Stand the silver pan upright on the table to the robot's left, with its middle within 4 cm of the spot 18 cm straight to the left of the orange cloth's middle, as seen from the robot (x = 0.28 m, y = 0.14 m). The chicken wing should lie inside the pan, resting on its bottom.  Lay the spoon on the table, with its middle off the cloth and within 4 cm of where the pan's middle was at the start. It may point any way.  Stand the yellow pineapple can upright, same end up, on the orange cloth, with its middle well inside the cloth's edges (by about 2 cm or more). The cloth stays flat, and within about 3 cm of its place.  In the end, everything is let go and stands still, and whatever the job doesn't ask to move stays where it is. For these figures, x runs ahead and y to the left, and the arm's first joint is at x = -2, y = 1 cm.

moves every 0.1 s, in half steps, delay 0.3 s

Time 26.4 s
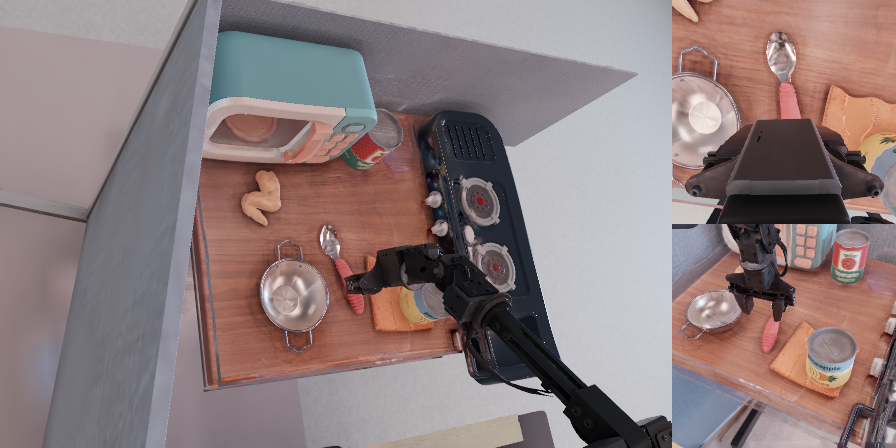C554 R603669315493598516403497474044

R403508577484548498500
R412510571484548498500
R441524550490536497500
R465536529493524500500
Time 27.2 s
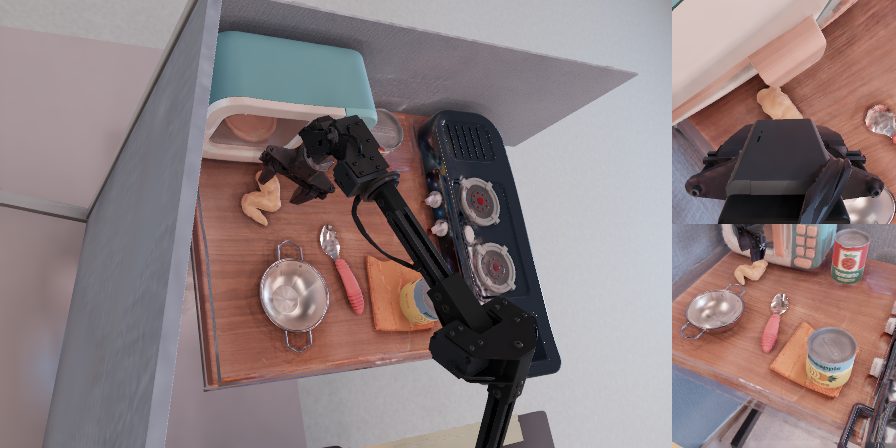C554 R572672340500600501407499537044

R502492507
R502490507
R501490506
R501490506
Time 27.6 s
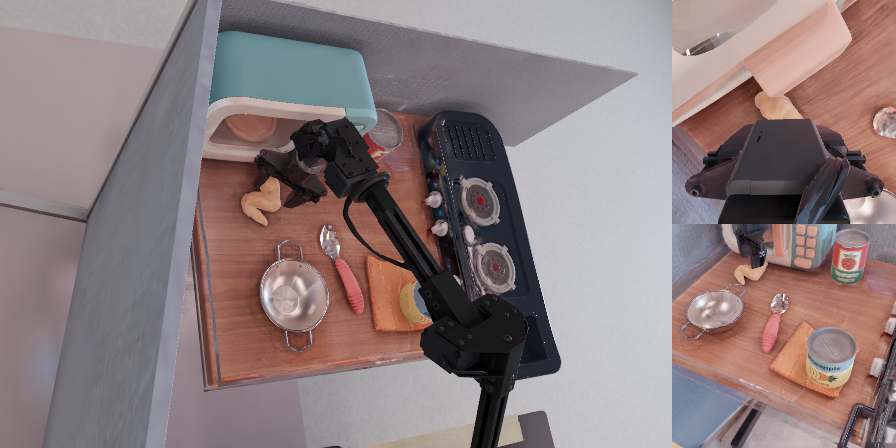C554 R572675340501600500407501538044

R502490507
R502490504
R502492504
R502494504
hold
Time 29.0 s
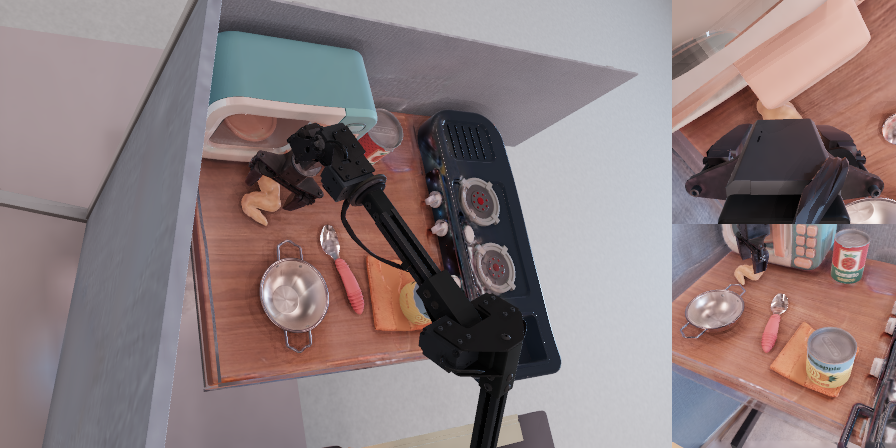C554 R572679341499600503408498538055

R502508497
R501506498
R501504498
R501504498
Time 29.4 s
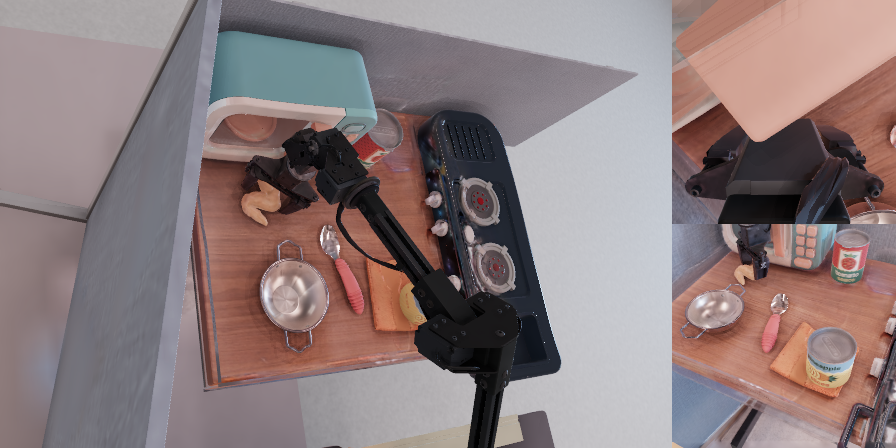C554 R572681341500600502408499538055

R501504498
R501504498
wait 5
R497500500500500500460
R500502500499500502460
R501502498500500500460
R501502498498500499460
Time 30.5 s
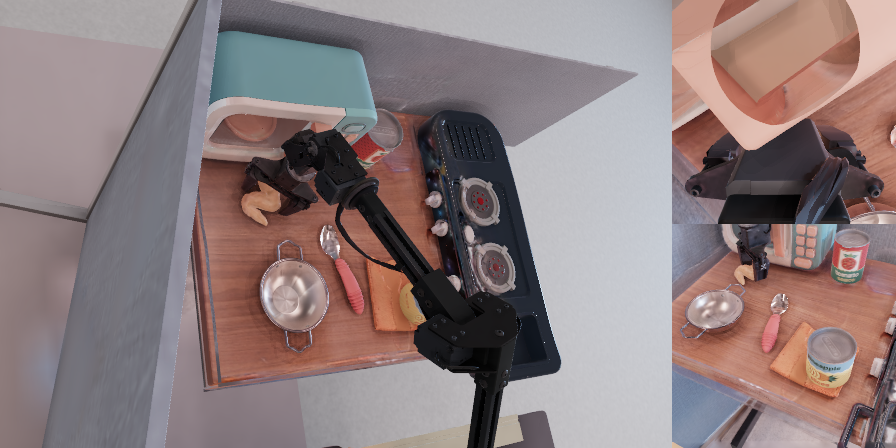C554 R572681341500600502408499538050

R500502497498500499460
hold
hold
hold
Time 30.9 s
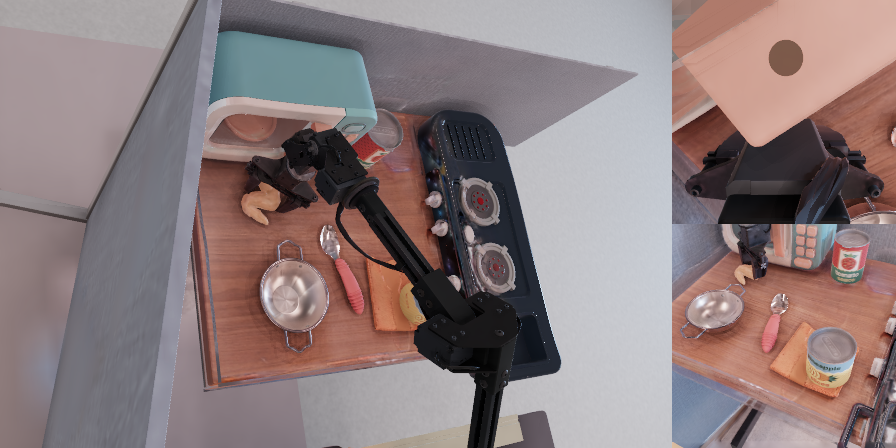C554 R572681341500600502408499538046

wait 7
R502492501
R500482500
R499448502
R500416500
R505416481500496503490
R508414466501492506490
R519438426495488504490
R525464398492484504490
R524472387492484504490
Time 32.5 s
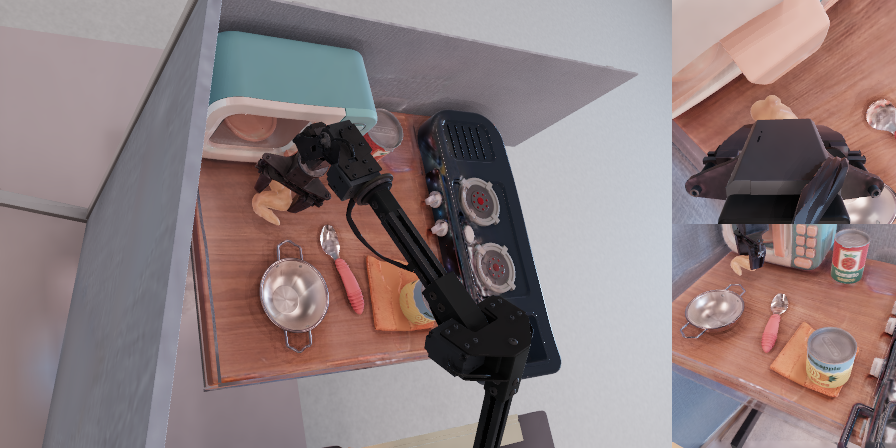C554 R574673337502600498408502538046

R516468391496484505490
R510470419498484506490
R504474445498486506490
R498492476501492506490
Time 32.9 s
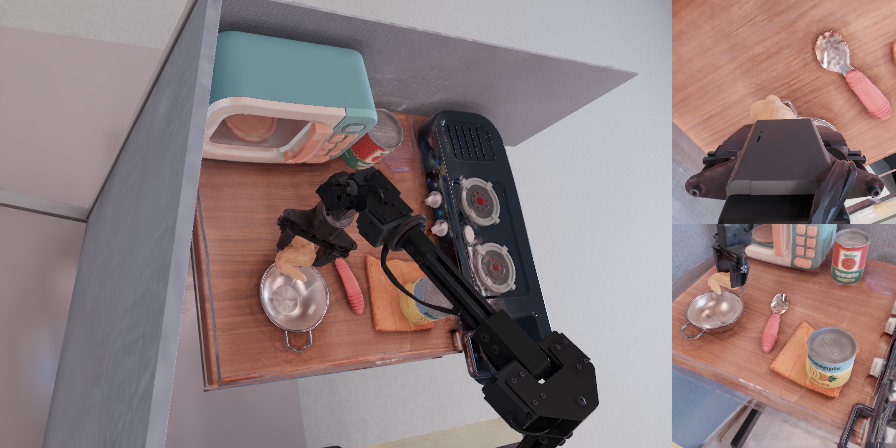C554 R581670316504599486405509531046

R495506494504496505490
R493526500504496505490
R493546500
R494542501
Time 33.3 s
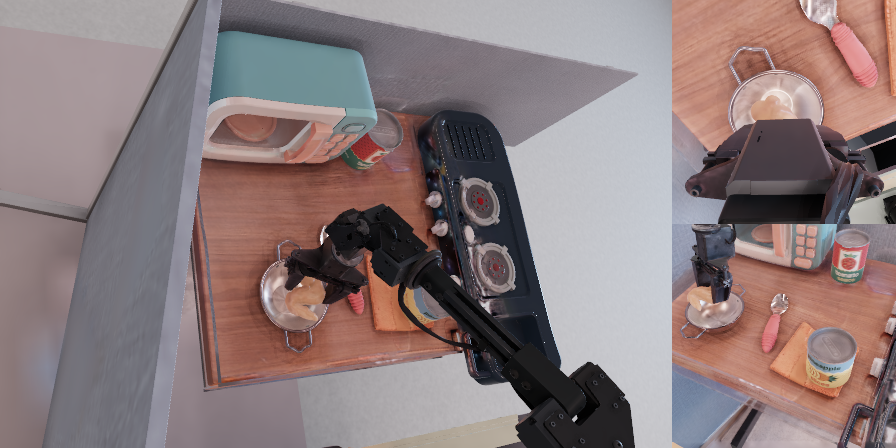C554 R583669306504598483403508524046

R497540498
R494522501
R494510501
R493502502
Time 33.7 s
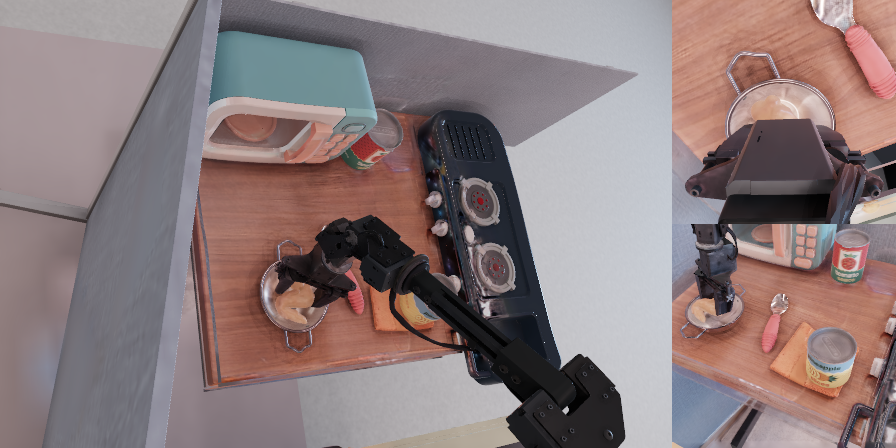C554 R582676306502599485403506523046

R493498502
R494496501
R493496502
R493496502
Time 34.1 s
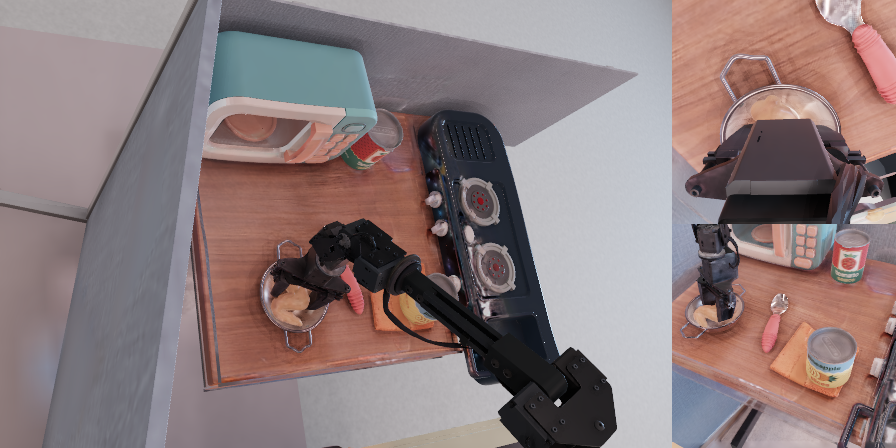C554 R582678306503599485403506523046

R493496502
R496496502
R497498500
hold
hold
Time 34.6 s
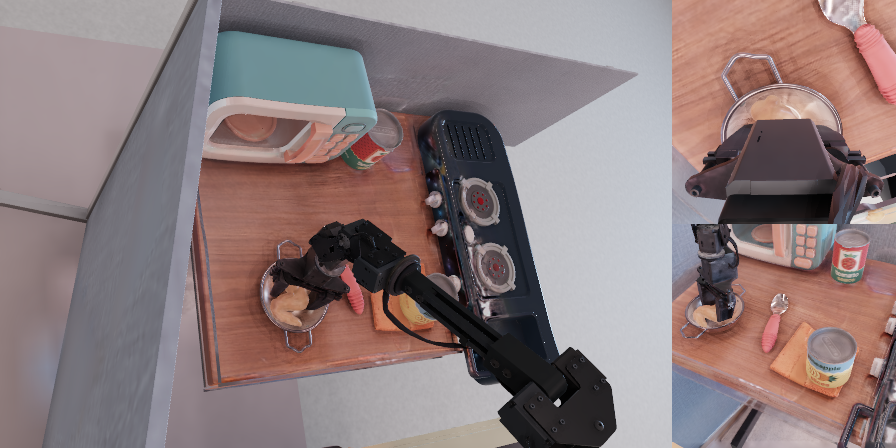C554 R582679306502599485403506523046

hold
R500498500500502500514
R500500500500500500509
R500500500500500500507
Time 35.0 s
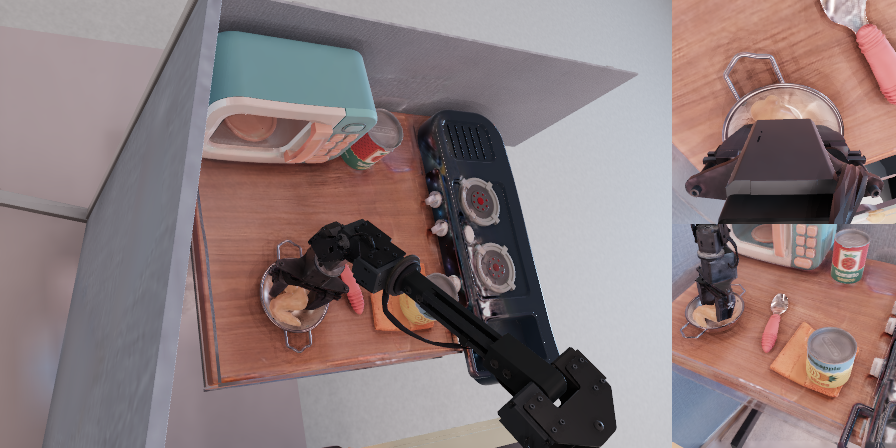C554 R582679306502599485403506523046

hold
hold
hold
R500486500
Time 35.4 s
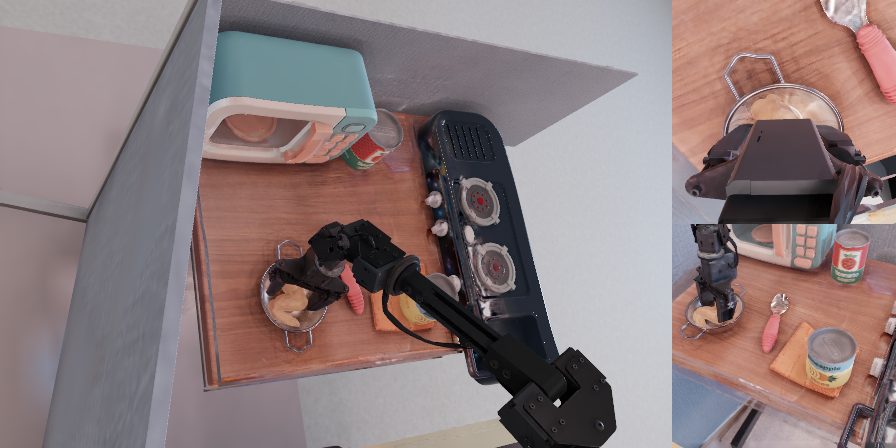C554 R582679306502599485403506523053

R500472500
R500448500
R500428500
R498432506
R499444504
R502470501
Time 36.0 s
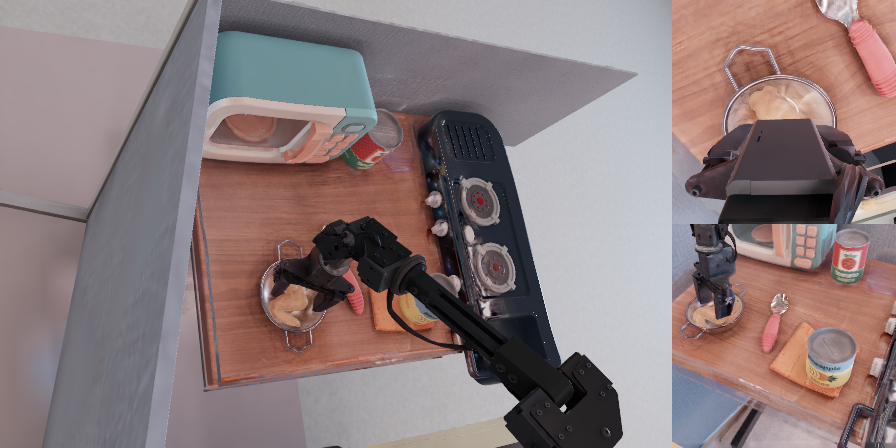C554 R582674305503599483403506522053

R502486501
R503494500
R503494500
R503494500
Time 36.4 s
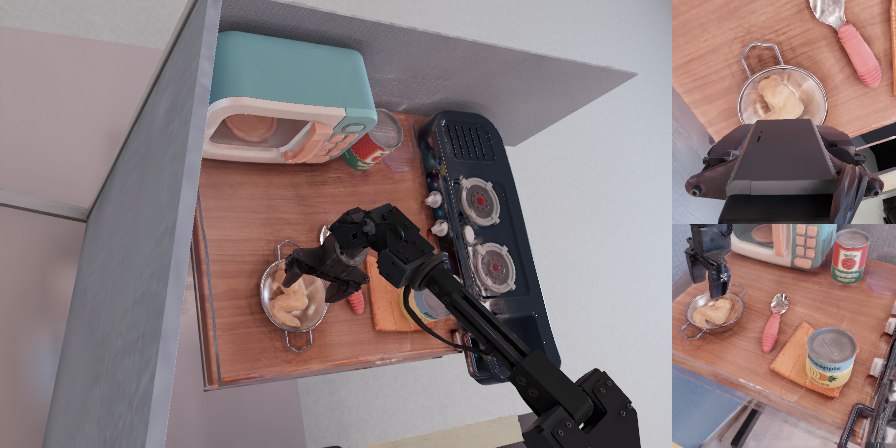C554 R581666306501599484402505521053

R503494500
R502496501
hold
hold
hold
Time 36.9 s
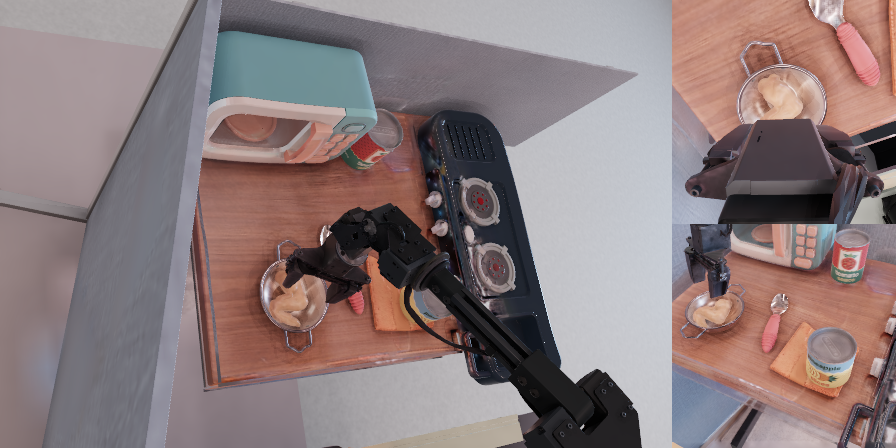C554 R582665306501599484402505521053

hold
hold
hold
hold
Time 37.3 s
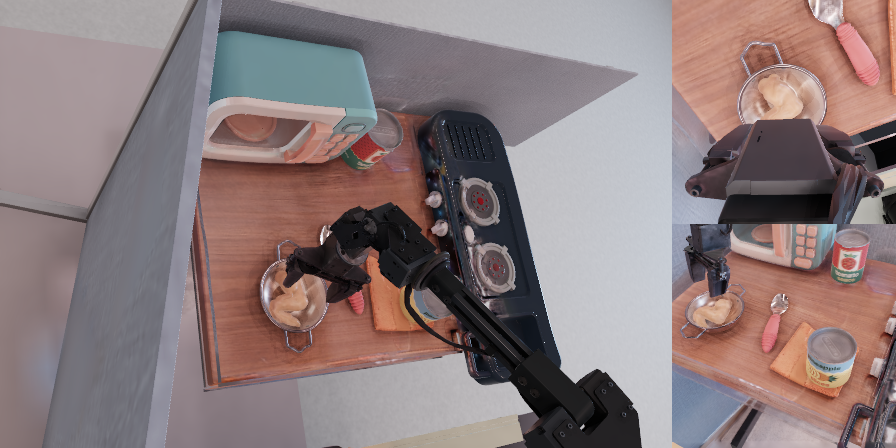C554 R581665306501599484402505521053

hold
hold
hold
hold
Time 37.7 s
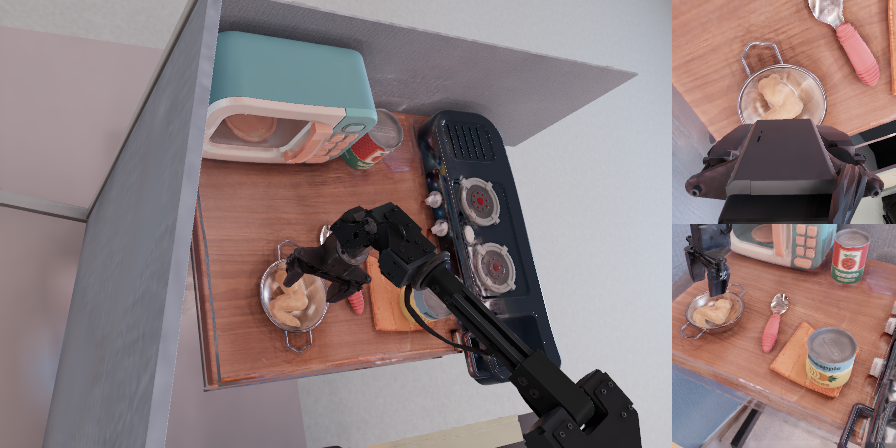C554 R581665306501599484402505522053

hold
hold
hold
hold
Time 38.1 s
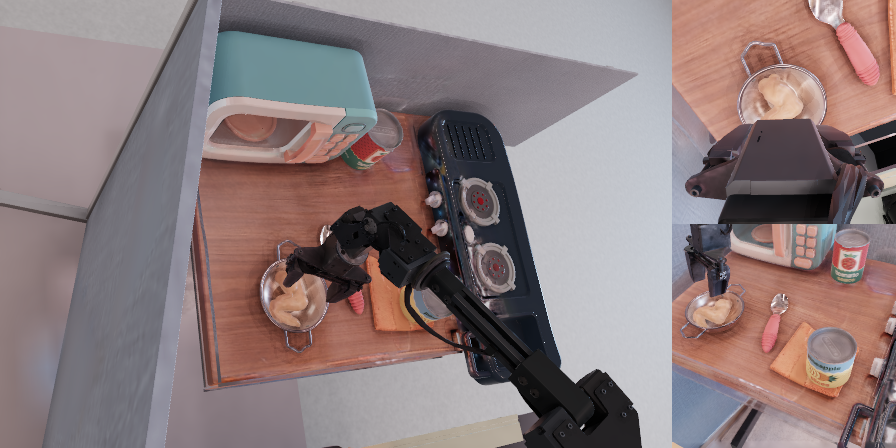C554 R581665306501599484402505522053

done
